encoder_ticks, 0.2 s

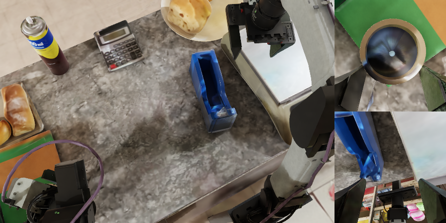R joints -18 107 109 -84 0 5, 325 -334 207, 15 -5 -99, -39 -92 -2, 86. L joints -18 75 31 -25 -41 -58, 247 245 43, 45 54 -71, 75 -66 -2, 86. Camera 71 31 825, 32 -17 -93, -47 -88 0
1838,3261,3292,1096,2045,2101,86,1848,2904,2404,1759,1586,1389,86

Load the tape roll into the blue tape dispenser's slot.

1732,3207,3294,1159,2049,2055,87,1820,2834,2560,1534,1599,1344,45
